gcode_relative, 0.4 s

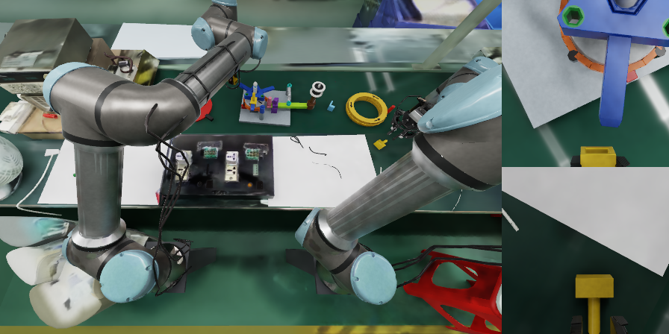R 507 -600 68, -9 14 -99, 86 51 0, 24. L 767 87 113, -2 0 -100, -86 52 2, 26. Camera 76 1 753, 38 0 -93, 1 -100 0

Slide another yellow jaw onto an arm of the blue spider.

T2 G91 G1 X-1.7 Y0.2 Z1.0 A0.2 B0.1 C-1.4 S0.0
